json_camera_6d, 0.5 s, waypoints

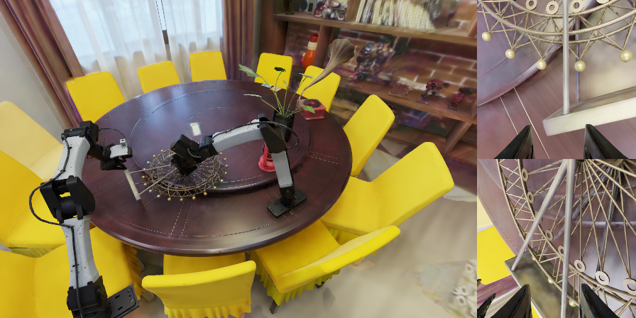R -276 35 998, -64 25 73, 54 82 20, 34. L -506 22 989, 32 39 86, 28 83 -48, 36. Camera 861, 0 -76 -65
{"right": {"position": [-0.276, 0.035, 0.998], "rotation": [0.546, -0.520, 0.657, 0.541, 0.817, 0.198], "gripper": 0.034}, "left": {"position": [-0.506, 0.022, 0.989], "rotation": [0.903, -0.399, -0.160, 0.282, 0.831, -0.479], "gripper": 0.036}}

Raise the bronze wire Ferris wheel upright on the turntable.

{"right": {"position": [-0.274, 0.039, 1.002], "rotation": [0.553, -0.525, 0.647, 0.544, 0.816, 0.197], "gripper": 0.033}, "left": {"position": [-0.501, 0.023, 0.992], "rotation": [0.900, -0.397, -0.178, 0.271, 0.831, -0.485], "gripper": 0.035}}
